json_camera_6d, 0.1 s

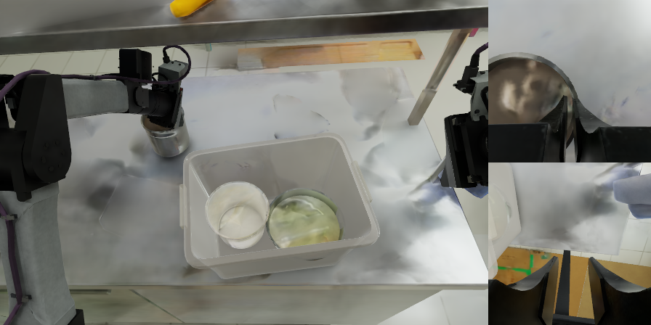R 335 22 483, 3 10 99, 99 -12 -2, 33. L -173 -111 819, 36 -8 93, 89 32 -32, 5. Camera 700, -8 -57 -82
{"right": {"position": [0.335, 0.022, 0.483], "rotation": [-0.113, -0.988, 0.101, 0.993, -0.115, -0.016], "gripper": 0.033}, "left": {"position": [-0.173, -0.111, 0.819], "rotation": [0.274, -0.943, -0.189, 0.890, 0.323, -0.321], "gripper": 0.005}}

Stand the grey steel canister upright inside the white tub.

{"right": {"position": [0.335, 0.022, 0.483], "rotation": [-0.113, -0.988, 0.102, 0.993, -0.115, -0.015], "gripper": 0.034}, "left": {"position": [-0.175, -0.124, 0.803], "rotation": [0.276, -0.938, -0.212, 0.891, 0.332, -0.308], "gripper": 0.000}}
